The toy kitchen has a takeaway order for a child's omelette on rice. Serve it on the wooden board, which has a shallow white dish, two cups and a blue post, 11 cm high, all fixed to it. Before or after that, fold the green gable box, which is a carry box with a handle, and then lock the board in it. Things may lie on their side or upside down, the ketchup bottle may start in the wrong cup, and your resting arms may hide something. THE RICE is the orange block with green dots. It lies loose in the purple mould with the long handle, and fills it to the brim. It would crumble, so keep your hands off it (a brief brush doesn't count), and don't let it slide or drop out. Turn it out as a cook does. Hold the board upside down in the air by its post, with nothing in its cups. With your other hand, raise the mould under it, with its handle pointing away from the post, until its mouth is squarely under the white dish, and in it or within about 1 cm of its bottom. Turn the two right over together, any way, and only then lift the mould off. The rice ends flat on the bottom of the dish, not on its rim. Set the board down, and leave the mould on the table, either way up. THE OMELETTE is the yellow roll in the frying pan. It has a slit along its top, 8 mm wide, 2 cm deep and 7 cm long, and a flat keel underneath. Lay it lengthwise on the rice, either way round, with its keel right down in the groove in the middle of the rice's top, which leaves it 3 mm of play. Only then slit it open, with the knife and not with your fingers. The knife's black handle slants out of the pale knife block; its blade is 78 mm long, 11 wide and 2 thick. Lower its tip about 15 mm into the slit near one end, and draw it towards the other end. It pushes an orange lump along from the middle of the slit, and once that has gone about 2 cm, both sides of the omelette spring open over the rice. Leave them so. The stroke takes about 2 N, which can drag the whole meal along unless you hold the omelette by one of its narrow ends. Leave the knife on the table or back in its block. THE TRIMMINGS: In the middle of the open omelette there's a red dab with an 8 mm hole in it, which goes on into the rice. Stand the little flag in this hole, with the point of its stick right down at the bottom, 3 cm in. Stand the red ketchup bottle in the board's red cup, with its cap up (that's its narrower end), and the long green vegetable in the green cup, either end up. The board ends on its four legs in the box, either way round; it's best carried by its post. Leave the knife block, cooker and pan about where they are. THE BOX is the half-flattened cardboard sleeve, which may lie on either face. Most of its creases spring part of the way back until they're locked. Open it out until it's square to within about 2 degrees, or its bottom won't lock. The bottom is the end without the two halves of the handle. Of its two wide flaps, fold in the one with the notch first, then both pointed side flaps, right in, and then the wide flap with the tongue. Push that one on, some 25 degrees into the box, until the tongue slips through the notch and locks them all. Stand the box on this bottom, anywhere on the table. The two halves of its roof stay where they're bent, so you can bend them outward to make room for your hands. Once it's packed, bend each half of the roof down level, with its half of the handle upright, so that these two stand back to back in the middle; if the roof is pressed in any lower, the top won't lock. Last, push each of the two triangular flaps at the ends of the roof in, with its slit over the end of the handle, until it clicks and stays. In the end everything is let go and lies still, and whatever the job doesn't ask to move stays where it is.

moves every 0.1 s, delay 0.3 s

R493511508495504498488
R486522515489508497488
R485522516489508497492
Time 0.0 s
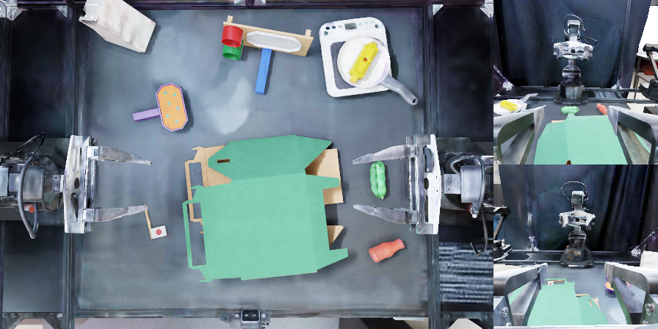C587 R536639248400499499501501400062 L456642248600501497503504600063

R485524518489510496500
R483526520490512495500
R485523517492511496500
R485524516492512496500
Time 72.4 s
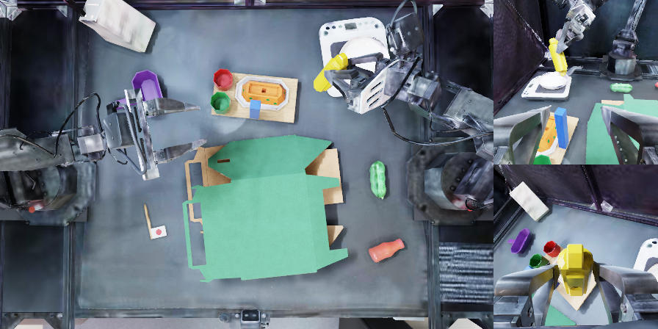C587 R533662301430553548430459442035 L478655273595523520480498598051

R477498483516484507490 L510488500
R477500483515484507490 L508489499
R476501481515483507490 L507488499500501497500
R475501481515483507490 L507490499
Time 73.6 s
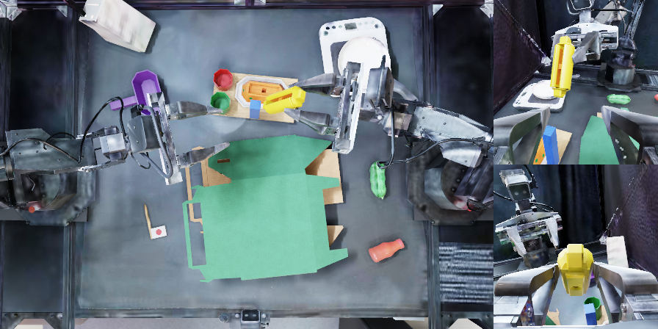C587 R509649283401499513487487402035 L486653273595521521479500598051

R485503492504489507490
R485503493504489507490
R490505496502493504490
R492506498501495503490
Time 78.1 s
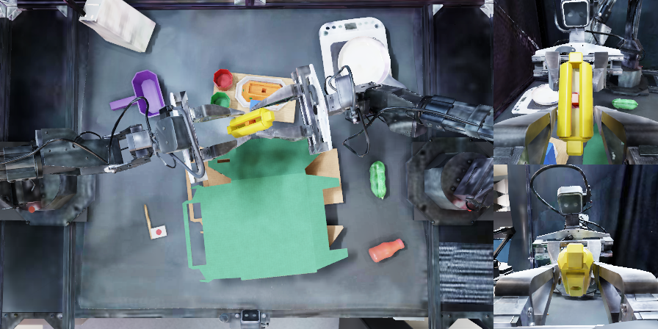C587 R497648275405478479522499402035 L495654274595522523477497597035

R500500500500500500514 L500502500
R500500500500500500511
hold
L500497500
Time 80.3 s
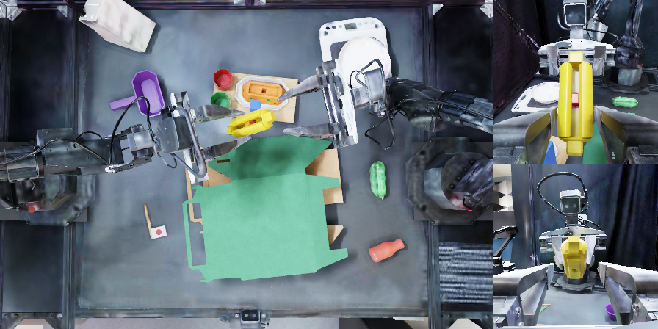C587 R509651277405477479522499402048 L496655274595523523477497597035

R504503499
R504503499
R502502500
hold
hold
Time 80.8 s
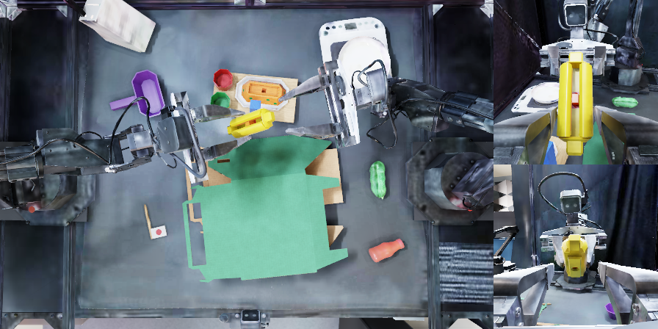C587 R510651277405478479522499402048 L496655274595522523477497597035

hold
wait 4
R506506504500501496488 L500485500
R511511508501503491488 L500470501
R515514511501504488493 L500460503
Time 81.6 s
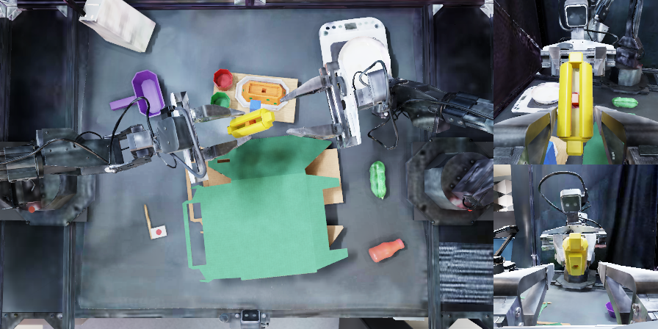C587 R511651277405478479522499402048 L496655274595522523477497597035

R510511506501503491500 L500473501
R511513506500503491500 L500474506
R513515507500503489500 L501470510499500502490
R515517510500504487500 L501465513500500503490
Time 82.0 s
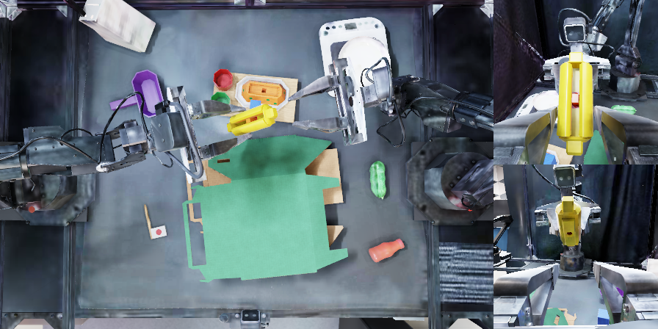C587 R514654280402487483518498402037 L496645274595522523477497597035

R518520513500506485500 L503469516499503509490
R521524514500506482500 L504474519498506515490
R523526516501507481500 L505486523498507519490
R525527516501507480500 L506499525498508521490
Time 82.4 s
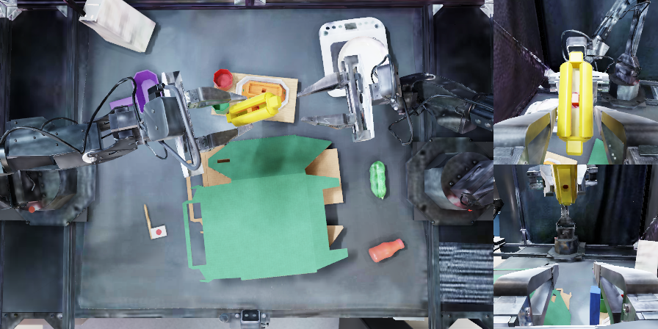C587 R519660283401502488512496401037 L497633277595525521480496598035

R525526516501507480500 L507512523497509522490
R524526516501507480500 L507520523497510523490
R524526517501507480500 L506528523497509523490
R525527516501506480500 L506534523497509522490
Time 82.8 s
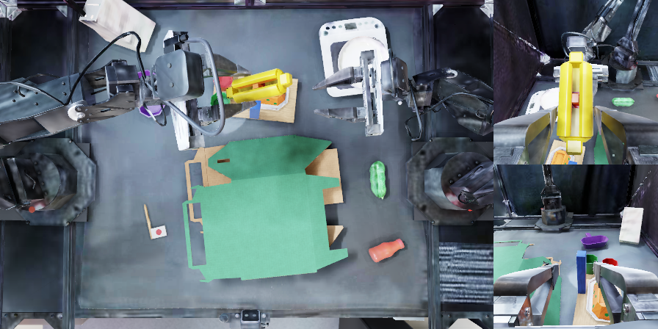C587 R528668289403525497502495400037 L498629285588547512490494599035

R523524516502506481500 L505540521497508520490
R519519516502506484500 L504543518497508518490
R515515514502505486500 L503540516498506515490
R508507512502503492500 L503540514498505512490
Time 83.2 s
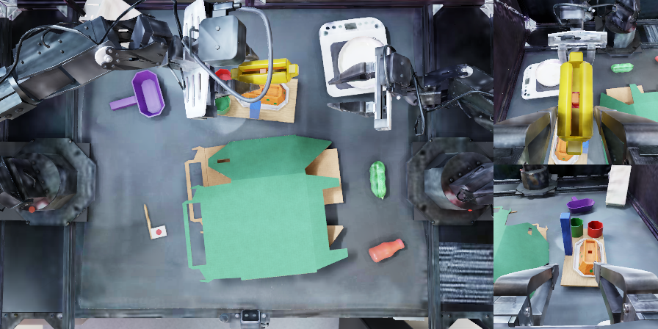C587 R537678294412547504493496400037 L500639292574568501502496600035

R503501509502501497500 L503540512498504510490
R499498507 L502543511498504510490
R498497506 L501529508498503507490
R497497505 L501529506499501503490
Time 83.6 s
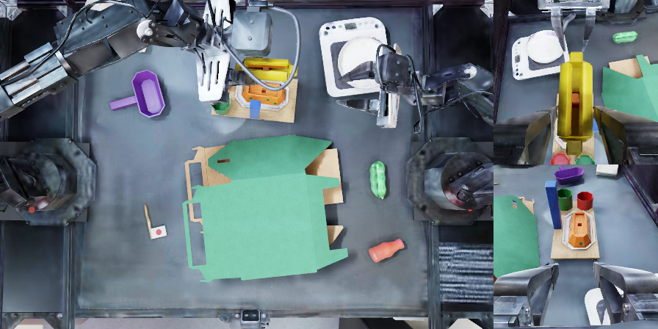C587 R541682296418557508489498401037 L501652297562578496509499600035

R497497505 L501534507
R498498504 L500543507
R499499502 L498534505
L498534503498499502490
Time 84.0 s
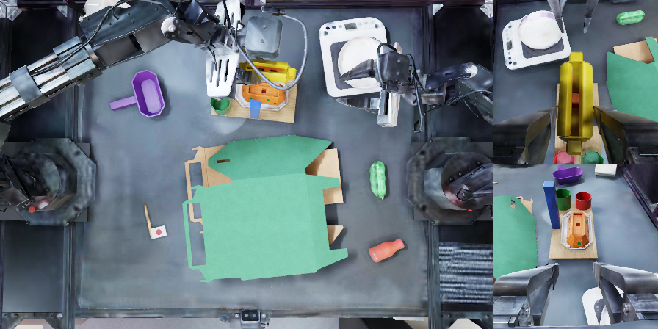C587 R541681296418557509489499401037 L502662300558581494512498599035

L498539502
L498544502
L498534501
L497528501
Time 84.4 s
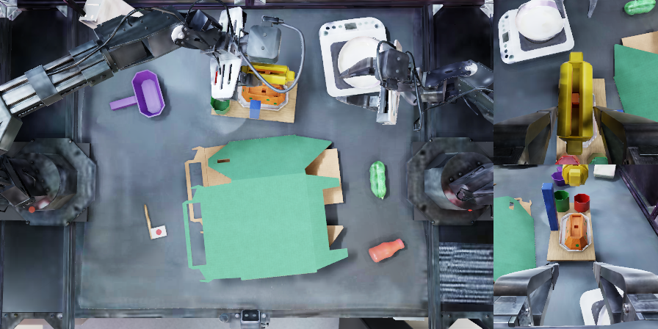C587 R541681297418557509489499401037 L503674301558581495512498599035

L497525500
L497525500
L497522499
L495519499
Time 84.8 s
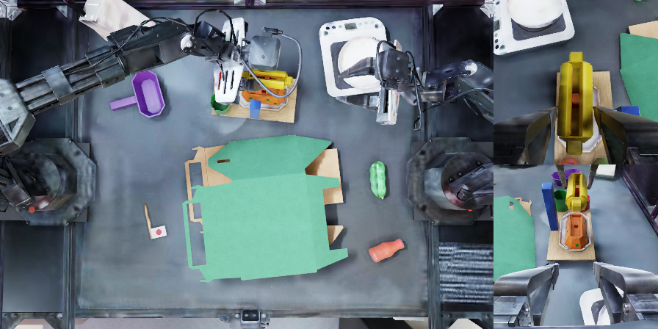C587 R541681297418557509489499401037 L503683302558581494512498599035

L496516499
L496515499
L496514499
L496515499
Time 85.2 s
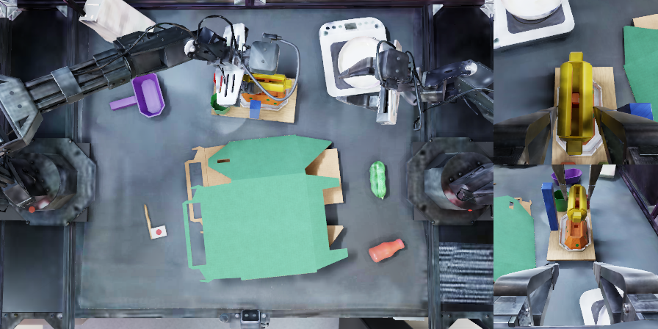C587 R541681297418557509489499401037 L503688302558581494512498599035

L495514499
L495511499
L495508499
L495507499
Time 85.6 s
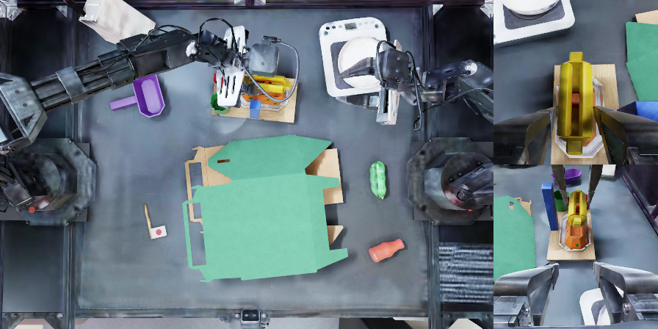C587 R541681297418557509489499401037 L503691302558581494512498599035

L496505499
L496506498
L496505499
L497504499
L497503500
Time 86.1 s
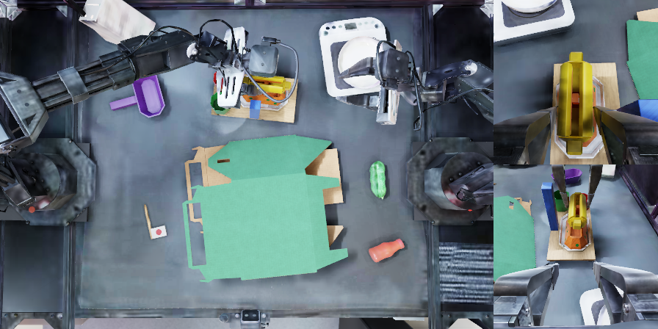C587 R541681297418557509489499401037 L503692302558581494512499599035

L498501499
hold
hold
hold
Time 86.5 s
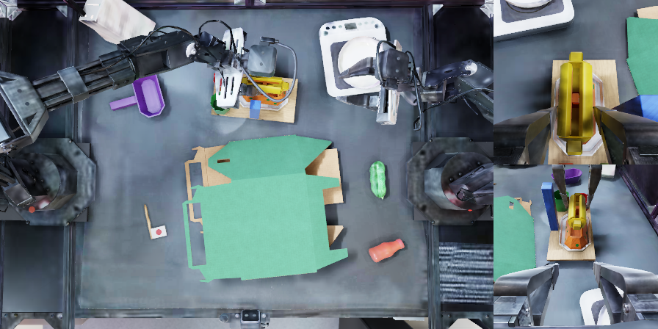C587 R541681297418557509489499401037 L502693302557582494511500599035

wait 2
L501501499501500499490
L501503499502500499490
L502503499503500499490
L503503498504500499490
L503503499503500499490
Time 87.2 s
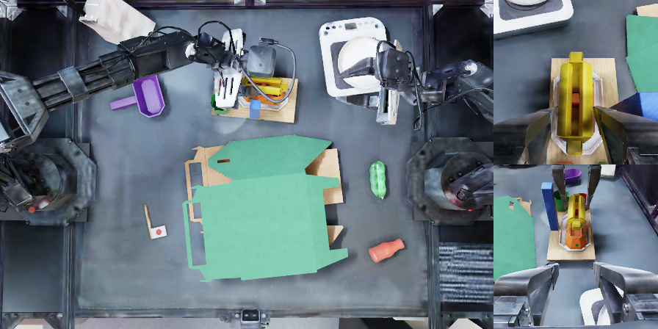C587 R541681297418557509489499401037 L502694302557582494511500599035

L503504497
L503504496
L502506497
L502507497
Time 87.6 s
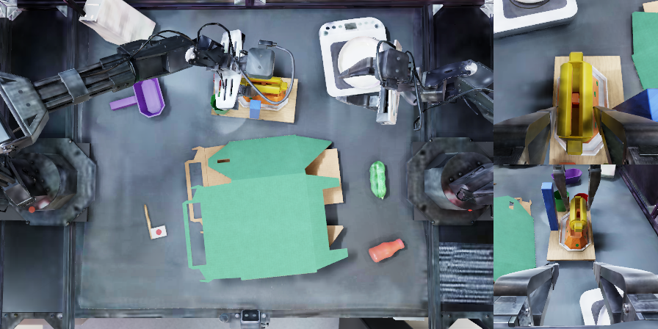C587 R541681297418557509489499401037 L502695303558581497510497599035

L502508496
L502507497
L502507497
L502506497
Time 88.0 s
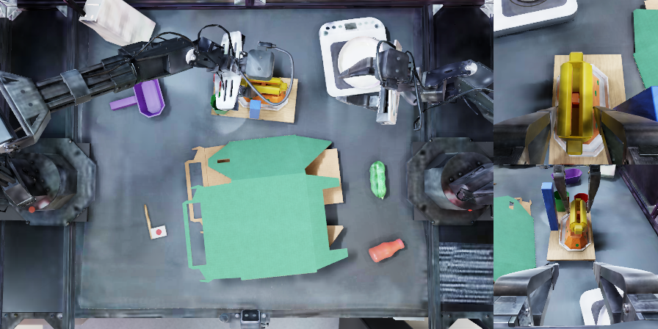C587 R541681297418557509489499401037 L502697303558581497510496599035

L502506497
L502503497501501500514
L502503497501501500511
L502502497501501500507
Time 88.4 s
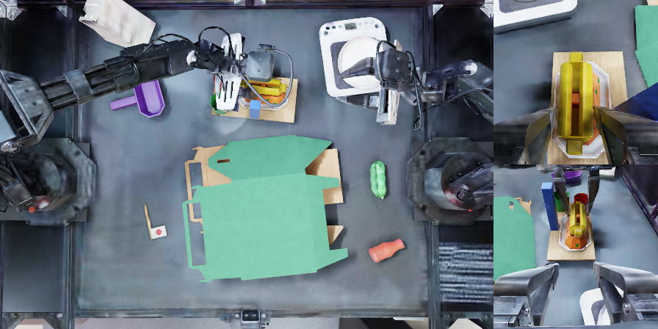C587 R541681297418557509489499401037 L502699303558581497510496599035

L501503497
L501502497
L501502495
L501501497
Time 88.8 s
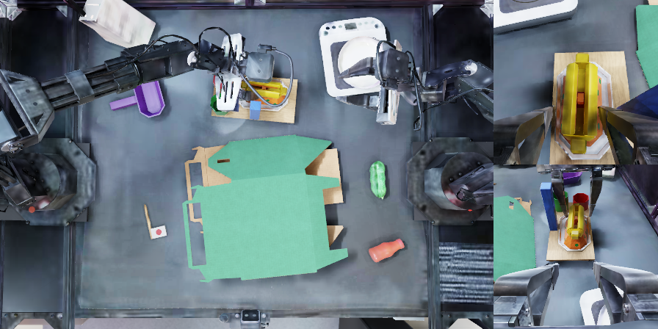C587 R541681297418557509489499401037 L502699303558581497510496599045

L501501497
L501501497
L501500498
hold
hold
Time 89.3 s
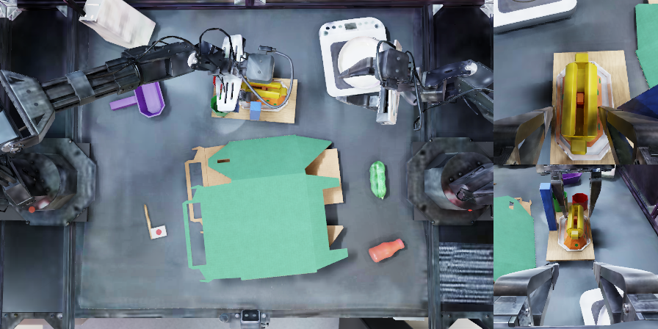C587 R541681297418557509489499401037 L502699302558581497511495599045

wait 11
R487509501500500497500 L492488500
R474517502499500494500 L484475501
R475515501499500494500 L485475503
R475514501499500494500 L480471507499497500500
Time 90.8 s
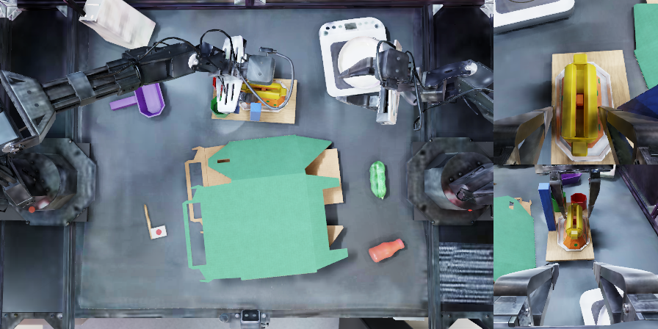C587 R540682298419558509488499401037 L502700302558582497512496599045

R474516503499500494500 L473470512497495500500
R473515502500500494500 L471470513497495500500
R474515501500499494500 L468473517496494501495
R474515502500500494500 L464478519494492502495
